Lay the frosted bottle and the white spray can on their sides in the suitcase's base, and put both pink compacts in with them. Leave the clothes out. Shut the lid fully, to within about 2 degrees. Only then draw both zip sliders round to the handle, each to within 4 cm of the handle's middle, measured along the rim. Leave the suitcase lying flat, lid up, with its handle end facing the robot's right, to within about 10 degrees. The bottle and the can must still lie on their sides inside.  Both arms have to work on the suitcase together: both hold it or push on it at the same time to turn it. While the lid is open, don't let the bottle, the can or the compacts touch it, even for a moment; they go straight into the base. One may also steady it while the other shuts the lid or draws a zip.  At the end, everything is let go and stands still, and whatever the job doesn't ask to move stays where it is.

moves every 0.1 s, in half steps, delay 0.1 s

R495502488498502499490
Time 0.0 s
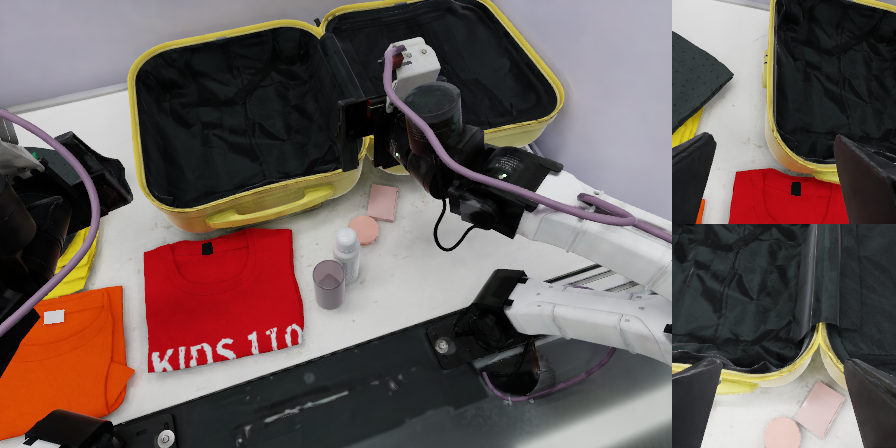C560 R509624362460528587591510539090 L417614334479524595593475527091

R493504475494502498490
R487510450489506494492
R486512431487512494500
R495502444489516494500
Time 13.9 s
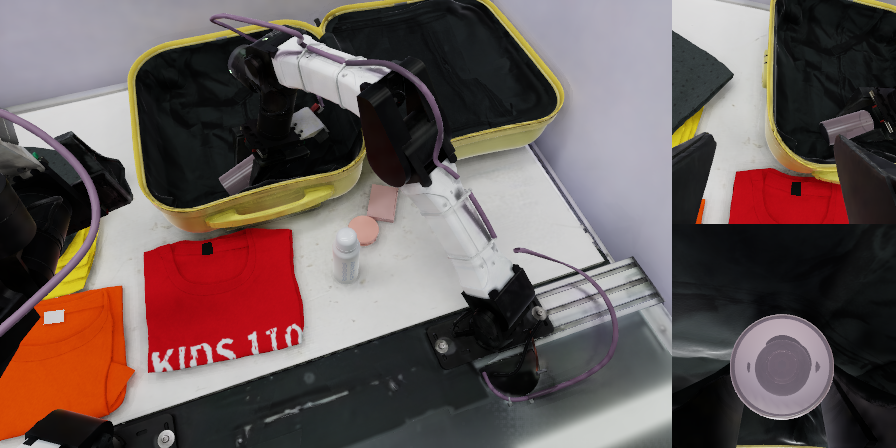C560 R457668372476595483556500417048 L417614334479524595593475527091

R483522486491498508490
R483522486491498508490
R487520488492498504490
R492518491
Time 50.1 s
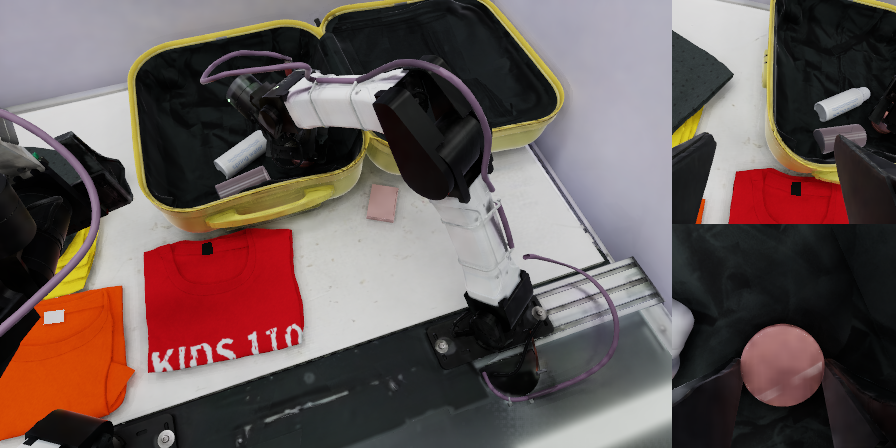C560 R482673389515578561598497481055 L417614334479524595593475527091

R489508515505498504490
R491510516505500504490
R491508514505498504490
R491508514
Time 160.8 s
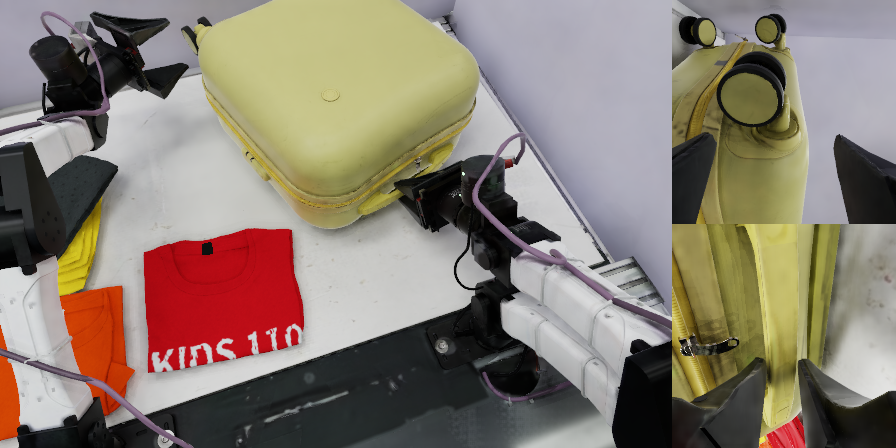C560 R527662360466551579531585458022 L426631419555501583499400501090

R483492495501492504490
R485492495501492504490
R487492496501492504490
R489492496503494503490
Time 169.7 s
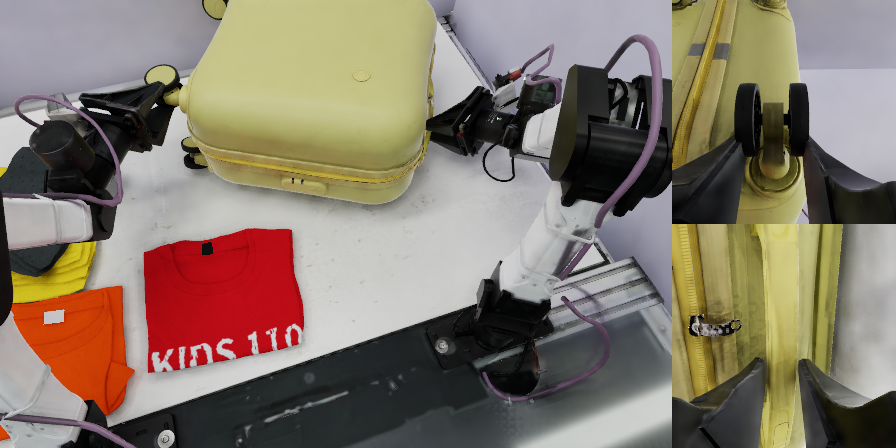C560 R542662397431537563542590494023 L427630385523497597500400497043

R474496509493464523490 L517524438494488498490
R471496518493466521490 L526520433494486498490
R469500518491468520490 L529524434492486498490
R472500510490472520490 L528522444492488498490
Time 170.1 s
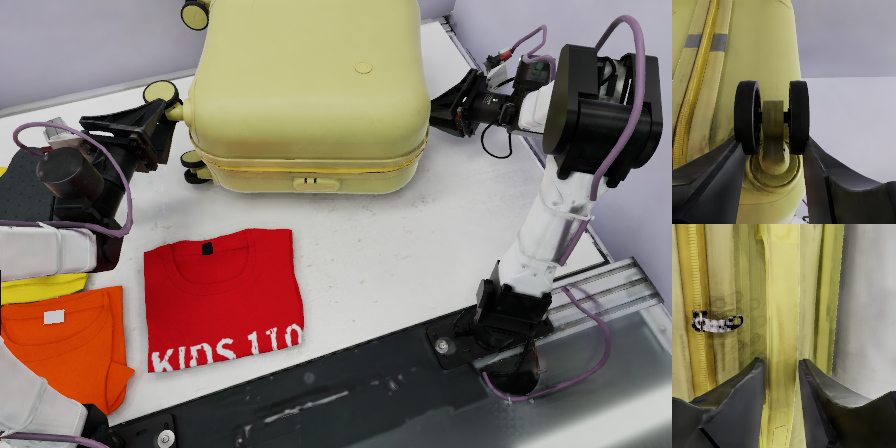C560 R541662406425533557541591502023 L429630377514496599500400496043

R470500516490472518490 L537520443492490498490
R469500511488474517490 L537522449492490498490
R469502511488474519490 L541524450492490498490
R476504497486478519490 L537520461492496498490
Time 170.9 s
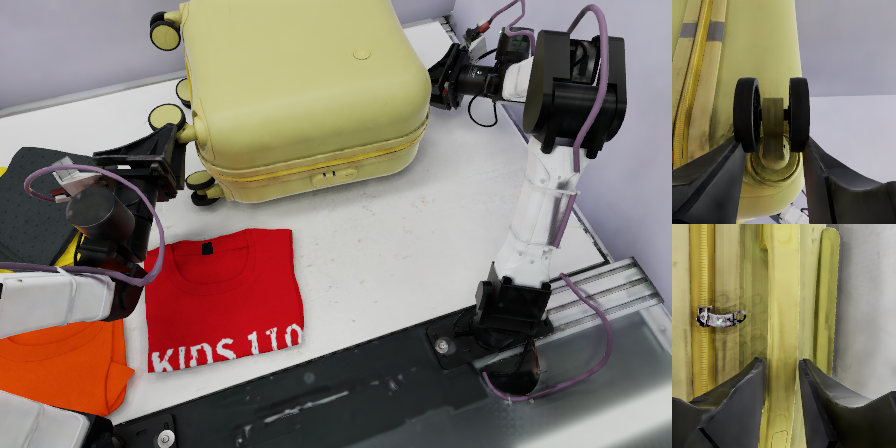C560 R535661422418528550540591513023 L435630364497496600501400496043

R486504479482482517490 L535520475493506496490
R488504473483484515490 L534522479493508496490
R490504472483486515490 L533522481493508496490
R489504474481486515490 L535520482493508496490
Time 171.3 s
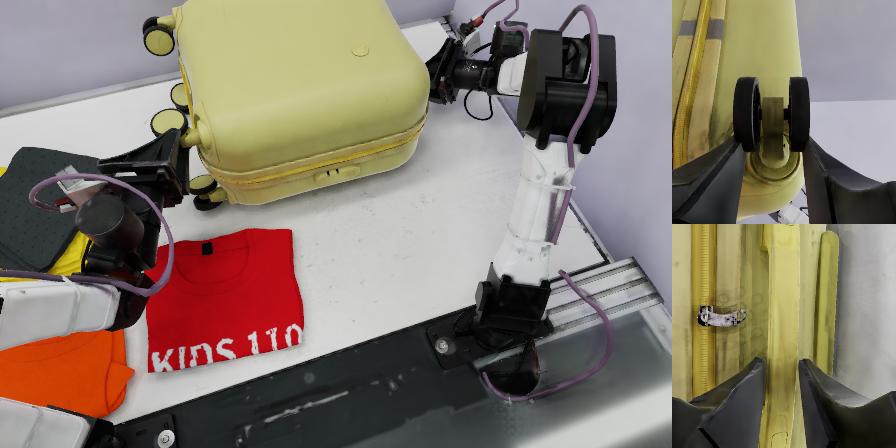C560 R534661425416527547538591516023 L436630362493496600502400496043

R489504475481486515490 L536520480493508496490
R489504474481486515490 L535520482491510495490
R493506468481488515490 L532522485491512495490
R497506463481488515490 L531522489491514495490
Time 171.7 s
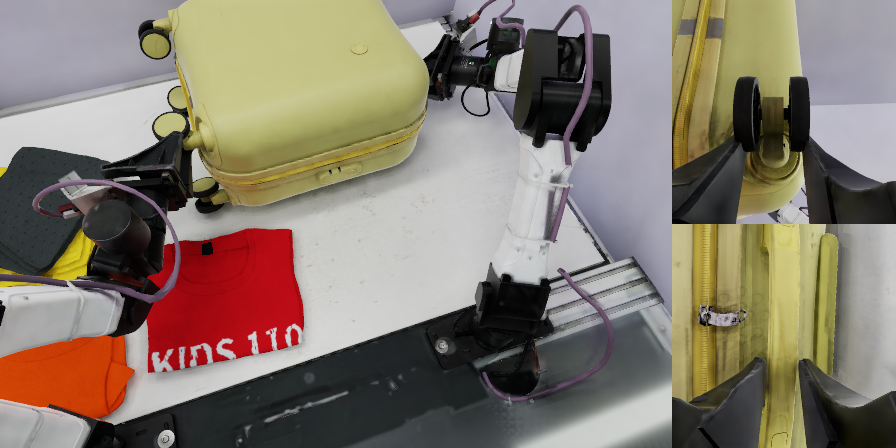C560 R532661427415527546538591517023 L437630360491496599502400496043

R498506461479488514490 L528522490493514496490
R498506461479488514490 L528522490493514496490
R498506461479488514490 L528522490493514496490
R498506461481490515490 L528522492491514495490
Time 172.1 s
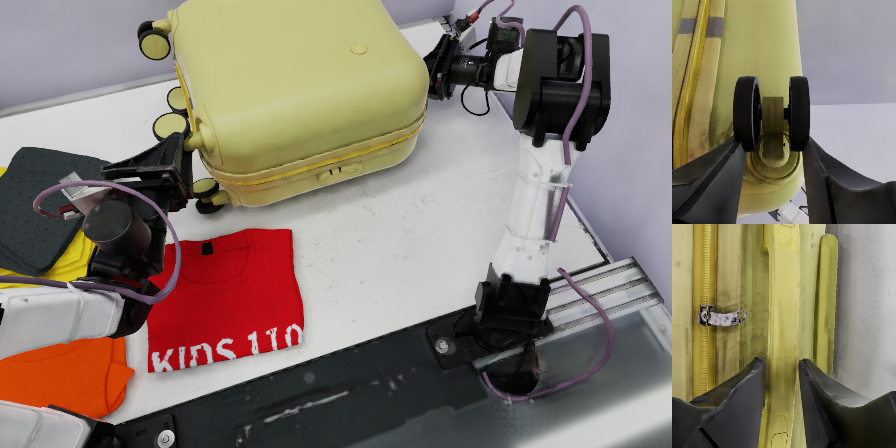C560 R532661427415527546538591517023 L437630360491496599502400496043

R498506461481490515490 L528522492491514495490
R498504461481490515490 L528524492491514495490
R497504463481490515490 L528522492491514495490
R497504463481490515490 L528524492491514495490
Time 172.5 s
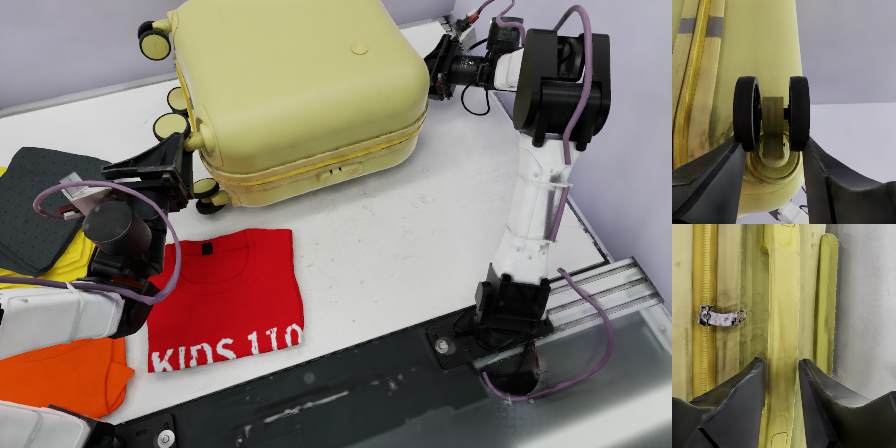C560 R533661427415527546538591517023 L438630360491496599502400496043

R494504465481490513490 L525522493491514495490
R493504468484492512490 L525522495491512495490
R489504474486492510490 L523522495491512495490
R486504479489494509490 L522522497493510496490
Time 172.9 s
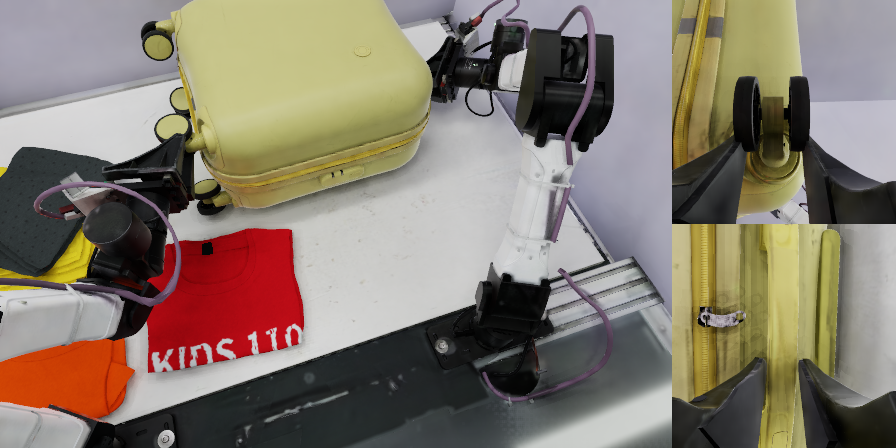C560 R534661425414526544535592514023 L438630359492496600502400496043

R485504483491494508490 L520522496493510496490
R484504484492494506490 L520522498493510496490
R483504486494494505490 L520522498493510496490
R487504489495496503490 L520522498491510495490
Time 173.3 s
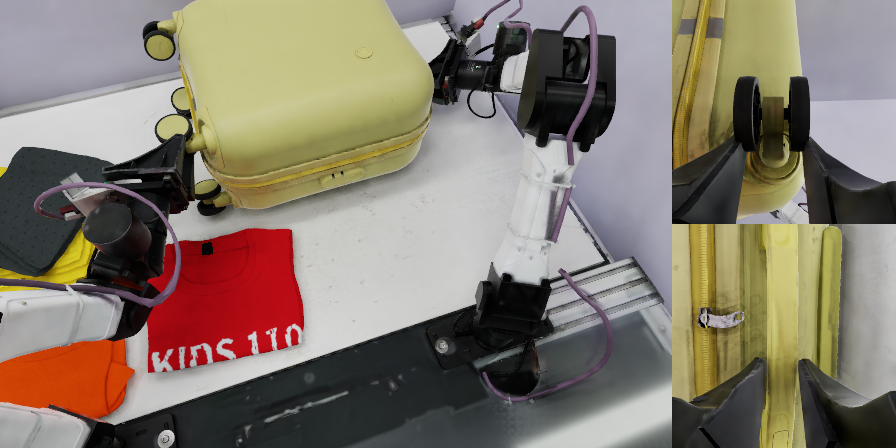C560 R535661424413525543533593513023 L438630359492496600502400496043

R487504489495496503490 L520522498491510495490
R488502492495496503490 L520522498493510496490
R488502492495496503490 L520522498493510496490
R488502492 L521522498493510496490
R488502492 L520522498491510495490
R490502493 L520522498491510495490
R490502493 L520522498491510495490
R490502493 L520522498491510495490
R490502493 L520522498491510495490
R490502493 L520522498493510496490
R490502493 L521522498491510495490
R490502493 L521522498491510495490
R490502493497496501521 L520522498491510495540
R490502493497496501521 L520522498493510496540
R490502493497496501520 L520520498493510496540
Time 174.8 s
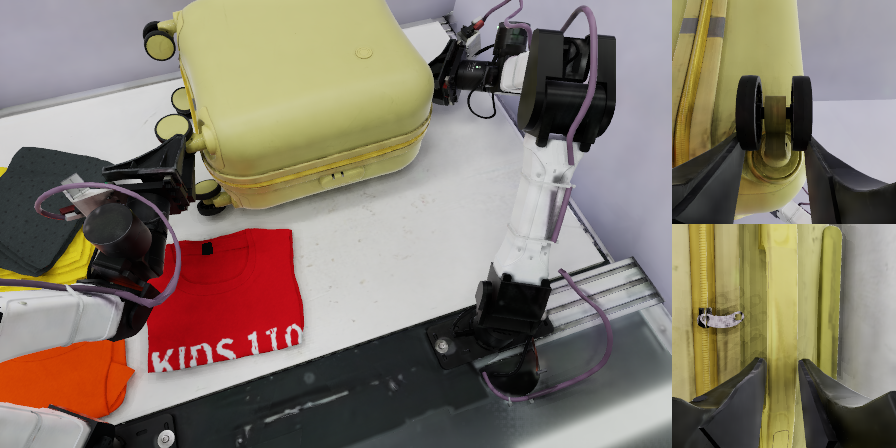C560 R534661423412524541531594512031 L439633359493499600501400499064

R498506508 L513488504504506495511
R498506508502504494500 L511482506507504498506
R497506510502504494500 L506480506507502498500
R497506510502504494500 L502478507508500501500
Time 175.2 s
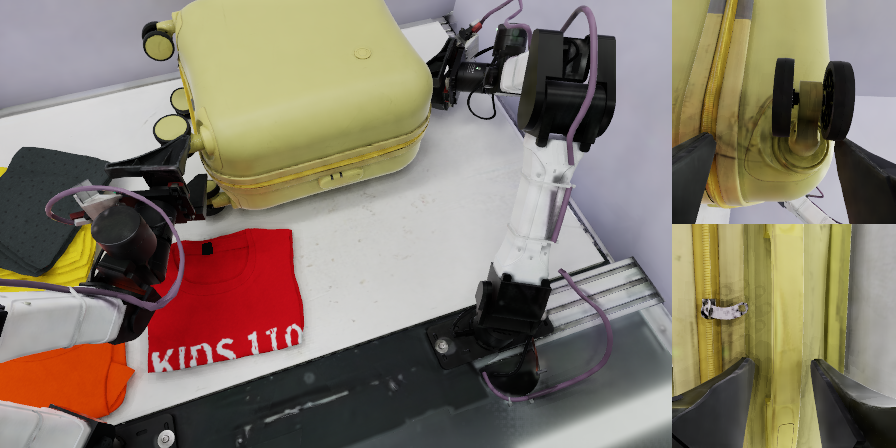C560 R534661422411523540530595511041 L441636358496504600500400503091

R497506510504504495500 L502478507508500501500
R497506510504504495500 L500480506508500501500
R497506510504504495500 L496480505506498500500
R497506510504504493500 L492480504506496500500
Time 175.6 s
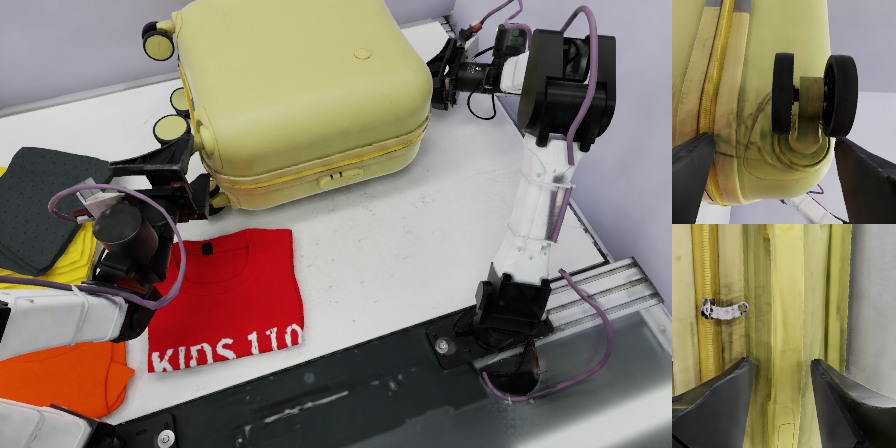C560 R534661421411523539529595510041 L442637358499504600500400504091

R501506509504504493500 L491476503507496498500
R507506511504504493500 L491472503509494497500
R520504510507506492500 L491472495509494497500
R532500510507508492500 L492474487509494497500
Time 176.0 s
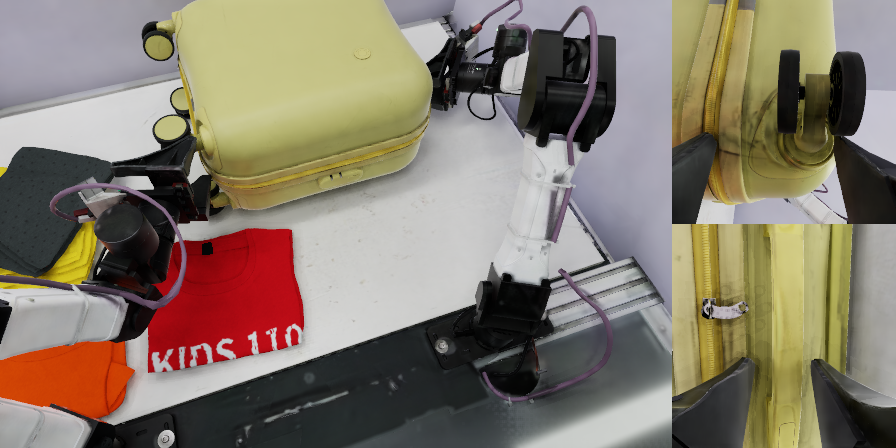C560 R534661421411523539528596509041 L442637358499504600501400504090

R545484518511514485500 L492474466509496497500
R557472526515520478500 L493474443509496497500
R563446539523526467500 L484476432509498499500
R566418548532530458500 L470476436510496501500
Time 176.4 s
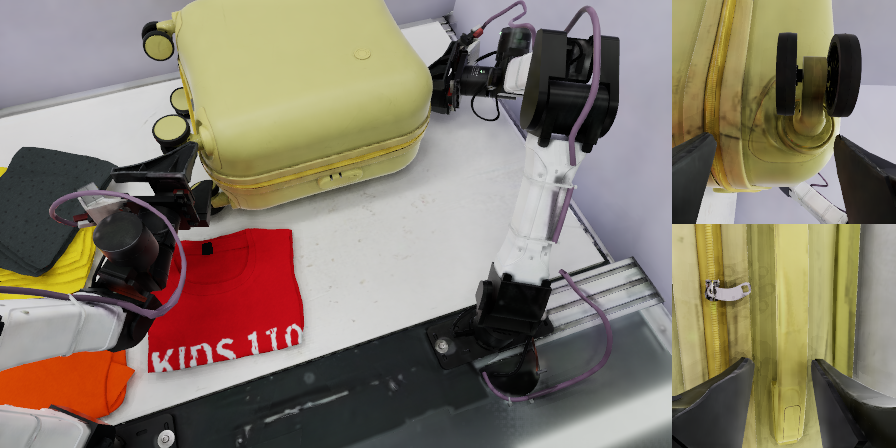C560 R535660418409520535524597506042 L444637354501504600502400504090

R568414557537532455500 L466484454510494503500
R563388560542530453500 L457492472509496511500
R558360560549528451500 L445494487510498516500
R556360562549526457500 L452488493511498512500
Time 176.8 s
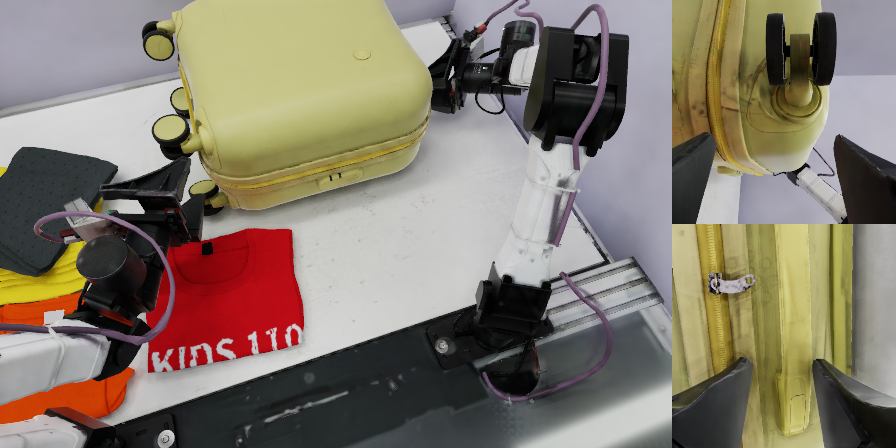C560 R536658417413531537535594504044 L440637348501503600507400503090

R556366562549524463500 L471478491513500506500
R556380562547522471500 L493470487513502500500
R555376559548522469500 L481468488515504505500
R546392546539522462500 L462466501519506512500
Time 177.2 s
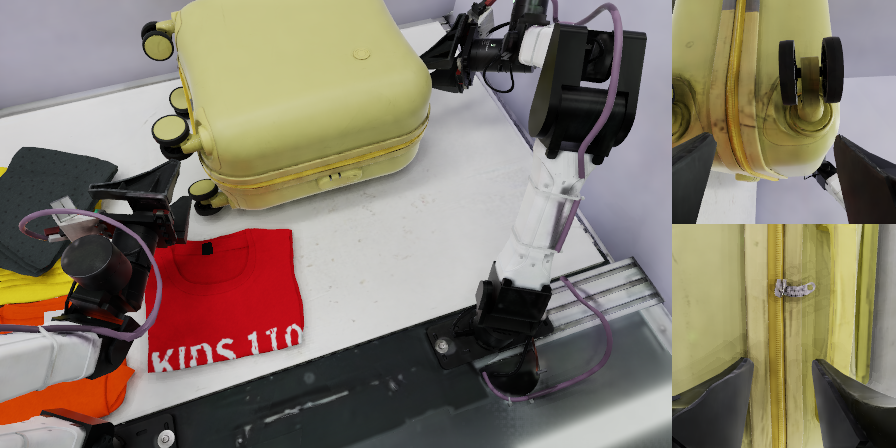C560 R537645418414530541539591515043 L437637348502503600511401503090

R540406540533524456500 L445468514521508521500
R533404534534522452500 L440468525523510528500
R523406528536522446500 L455464536524514531500
R517412524536522444500 L467448546528518532500
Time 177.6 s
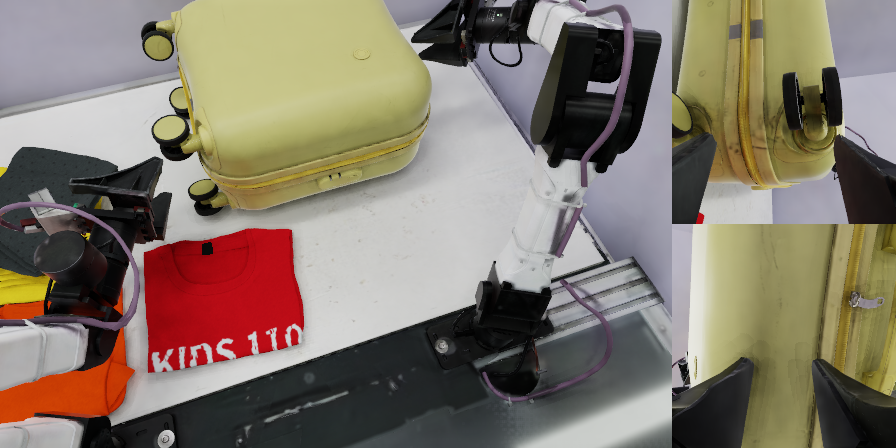C560 R534630417413528540540588525043 L428638351503502600521402501090

R514420521535522442500 L471438552531520533500
R528450530531526449500 L481442534528516524500
R525458527530526446500 L483452534528516526500
R522462524530526445500 L483460539525516527500
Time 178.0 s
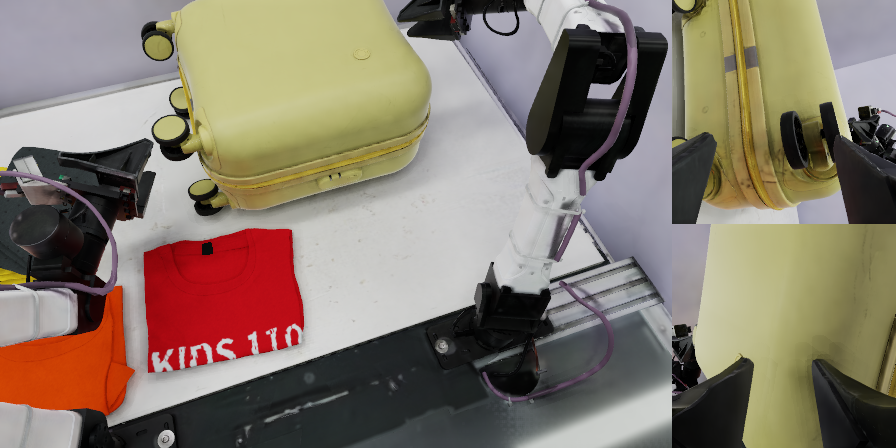C560 R527618414413532538546581536043 L423636358511497599533406493090

R510452520535526442500 L475462553528516532500
R519456527535526448500 L481462540524512524500
R516456522538526447500 L486466538525512527500
R516460524538526445500 L485472539524512529500
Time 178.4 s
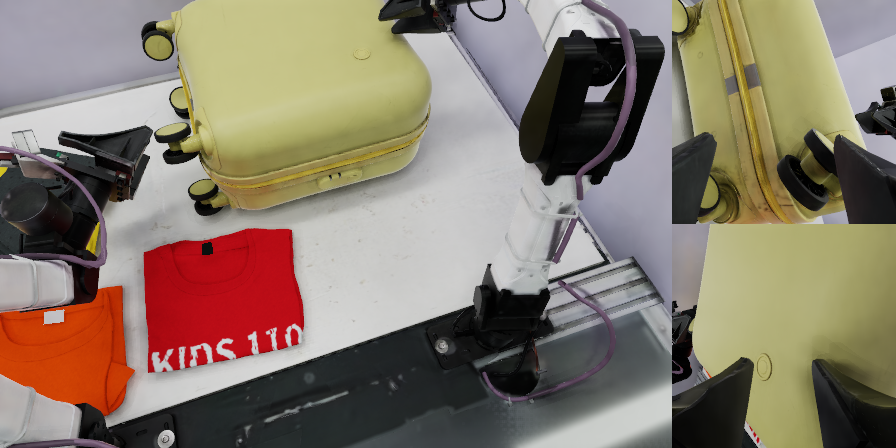C560 R518613409414539534551575542043 L421635366520494598543411486090

R503464522540524441500 L479474554528512532500
R516470530537526449500 L478476541524508524500
R511472526539526449500 L482480536524508524500
R514476528539526449500 L483482539525510527500
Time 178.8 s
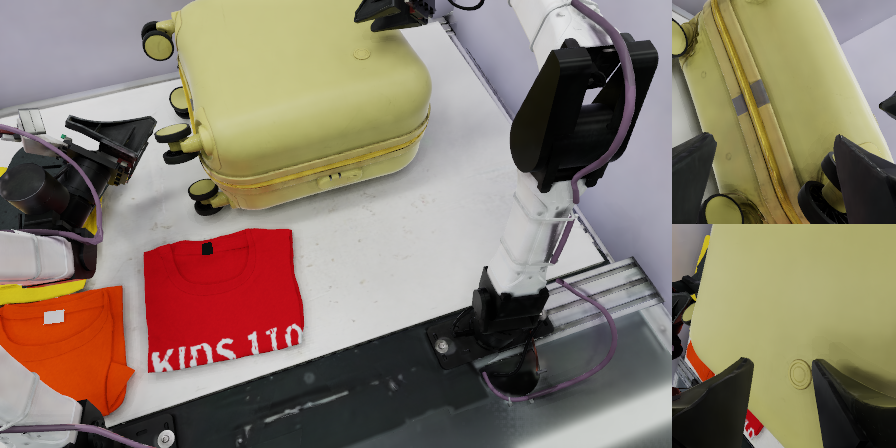C560 R507609402417546531555566551043 L420637374528492596553418478090

R502474526542526446500 L479482552526512531500
R513472533540526452500 L477484539521508526500
R509474532542524454500 L478488537521508526500
R512476535544526455500 L479492540521508526500
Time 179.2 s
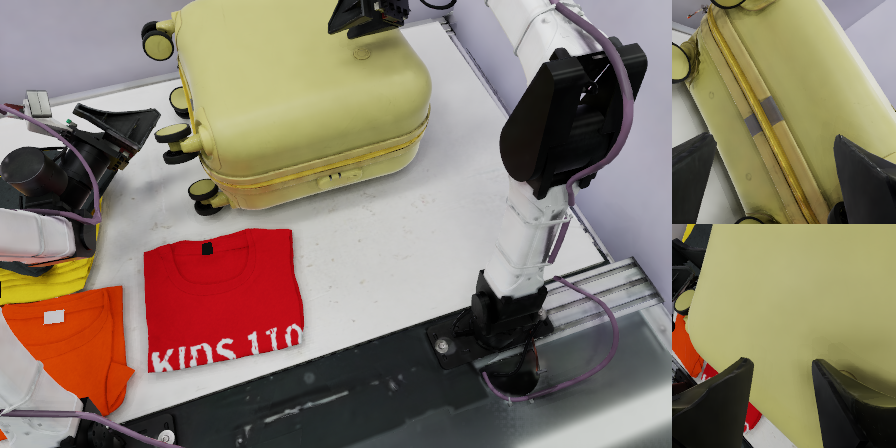C560 R498609397420553528558559556043 L418637381535490593560426469090

R502476534547524452500 L477502553522510530500
R512474542545526458500 L477504539518506523500
R506472540547524458500 L478504537517508524500
R509478545547526458500 L477504539517508524500
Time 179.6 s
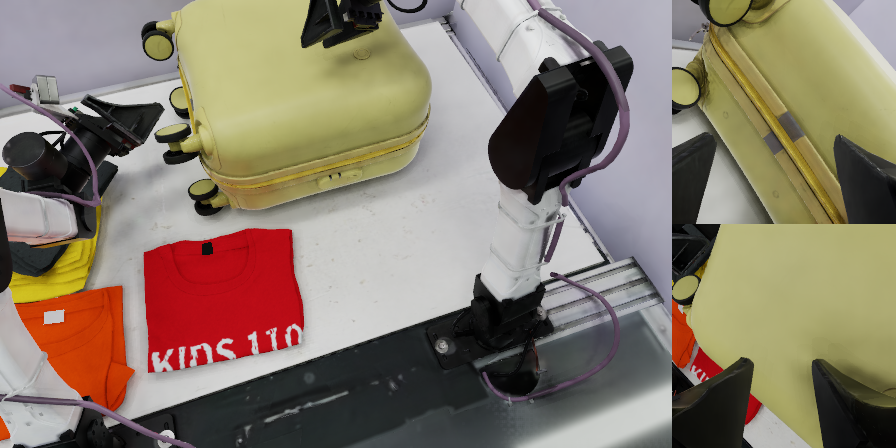C560 R489608390423559525559550563043 L417639388542488590566436461090

R499482542547524456500 L473506552520510529500
R509482551546526462500 L475508540516506522500
R503490551546524462500 L474516536514506523500
R502502559544528459500 L475516538514508523500
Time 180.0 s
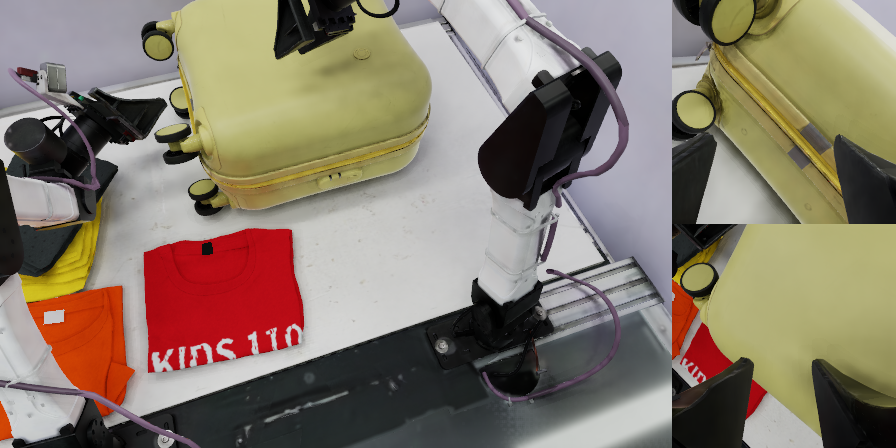C560 R480606382426563524558540571043 L416641395549487586570448452090

R491502556547526456500 L472516550519510527500
R499498563546526462500 L473514538514506521500
R496500558547526465500 L473522538514508523500
R500502561549528465500 L474524542513508525500
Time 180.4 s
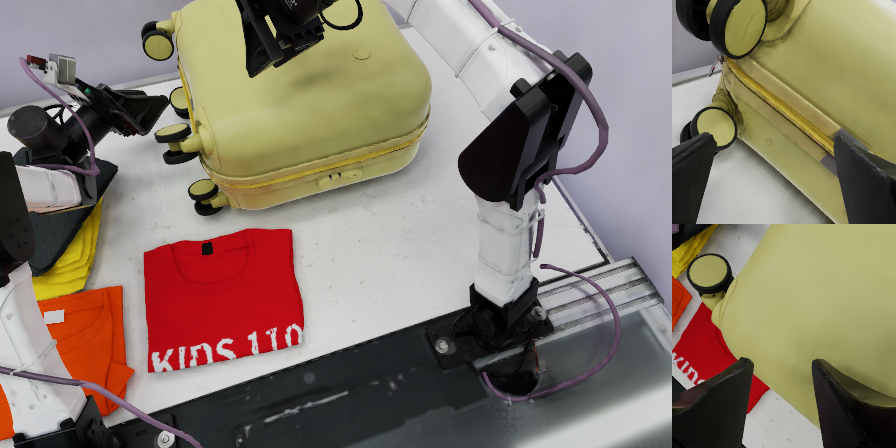C560 R470608375431568523556531577043 L415644401556487582572460444090

R497498564551528466500 L472520550517510526500
R490502566550526470500 L467532557519510531500
R493508569549526471500 L467542559519512533500
R513506584545530477500 L468536547514510528500
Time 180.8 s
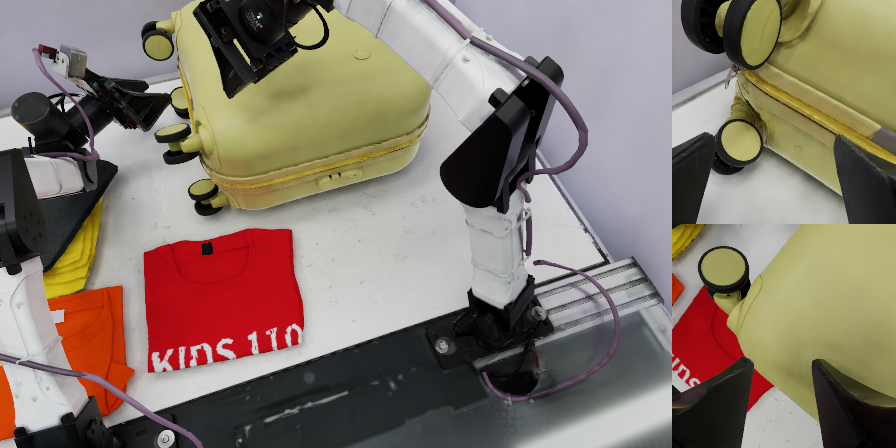C560 R463610369436573524555522581043 L413647410564488576572476435090

R524508598544532480500 L471536539513508525500
R529510606543534484500 L473532531512508523500
R529514608542534486500 L473522531512506521500
R527512607542532488500 L473522525510504516500
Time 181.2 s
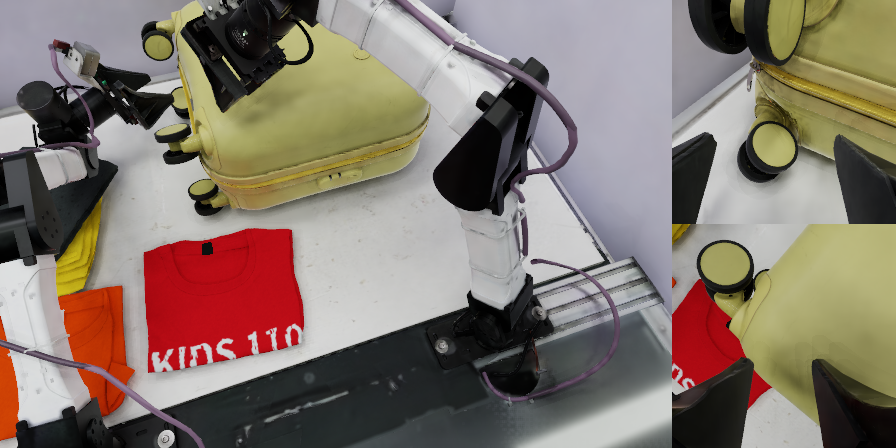C560 R461615368439575524555518582043 L412652417571491570570491429090

R526498605545530491500 L474520515505500510500
R528498603543530491500 L475514513504500508500
R534500599540532487500 L474510509
R537506596538532487500 L475504507
